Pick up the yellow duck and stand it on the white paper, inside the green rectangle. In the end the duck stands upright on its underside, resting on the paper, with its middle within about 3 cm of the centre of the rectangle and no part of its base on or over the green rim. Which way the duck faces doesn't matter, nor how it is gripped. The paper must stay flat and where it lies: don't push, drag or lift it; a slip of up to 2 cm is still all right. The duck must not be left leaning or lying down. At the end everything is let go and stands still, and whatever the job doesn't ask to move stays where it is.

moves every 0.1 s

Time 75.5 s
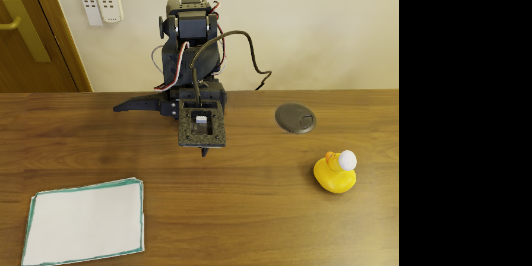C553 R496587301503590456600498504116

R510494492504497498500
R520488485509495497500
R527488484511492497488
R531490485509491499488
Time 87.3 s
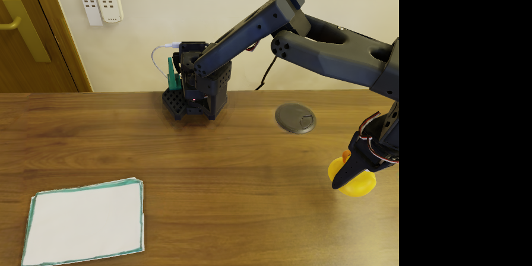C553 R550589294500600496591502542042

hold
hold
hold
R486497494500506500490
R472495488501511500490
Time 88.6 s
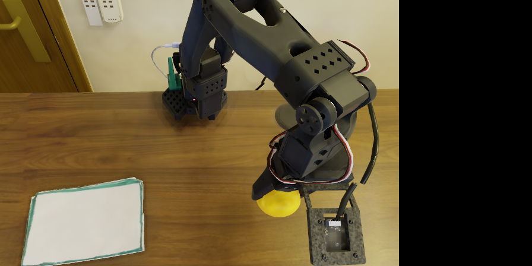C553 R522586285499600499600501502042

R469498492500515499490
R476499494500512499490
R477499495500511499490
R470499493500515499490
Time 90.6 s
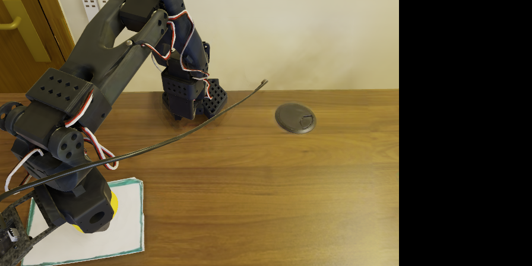C553 R467589279501600498562498421042

R482509499500506500490
R487506499500504500490
R492508499
R495510499499501501490
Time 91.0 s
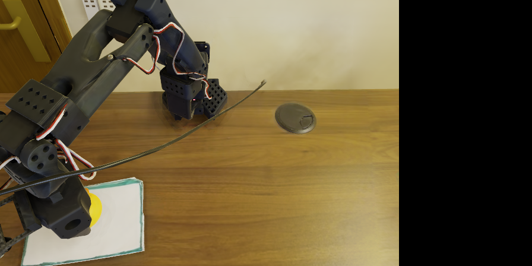C553 R462592279500600497557498418042

R497510500
R498509501
R498509501501501499490
R498509501
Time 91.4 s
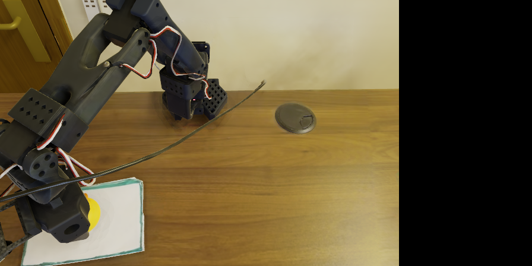C553 R461595279500600497556498417042

R498509500
R499506500
R499503500
hold
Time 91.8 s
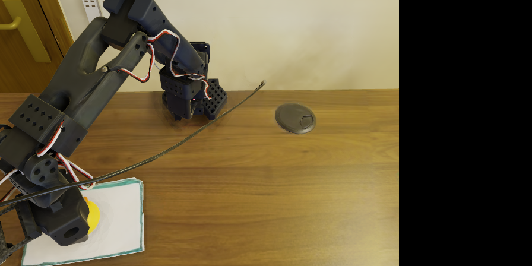C553 R461596279500600497556498417042

hold
hold
hold
hold
hold
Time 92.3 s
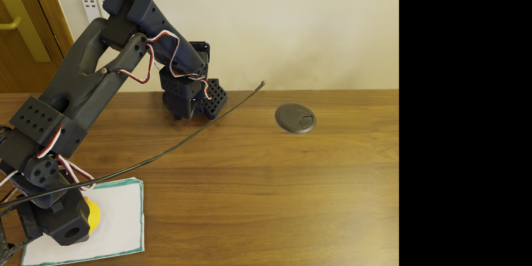C553 R461597279500600497556498417042

hold
R500500500
R501500499
R501500498500499500514
R503500497500498500506
R503500496500498500524
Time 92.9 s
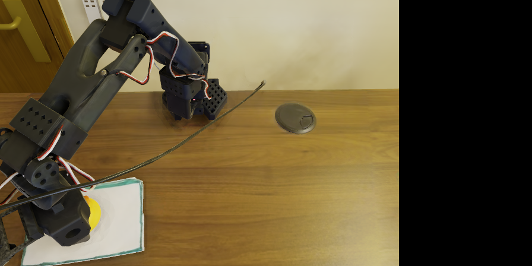C553 R461597279500600498556498417052

R502499496499498500519
R505487499499498500514
R509474501499498501500
R514465507498497501500
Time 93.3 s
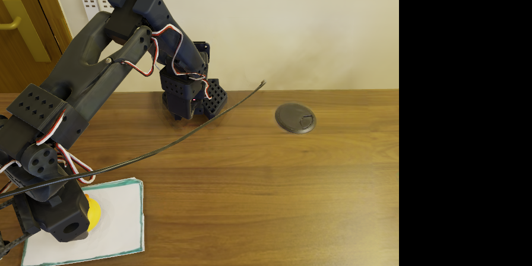C553 R462591279499600496558497419068

R517461512497496501500
R519461516497496501500
R520463517497496501500
R513479510498498501500
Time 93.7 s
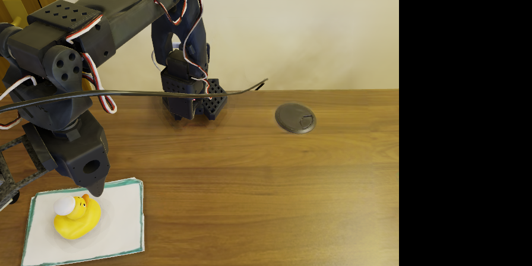C553 R469576284497599490562495422068

R505495502
R503500501
R503500500
R502500500
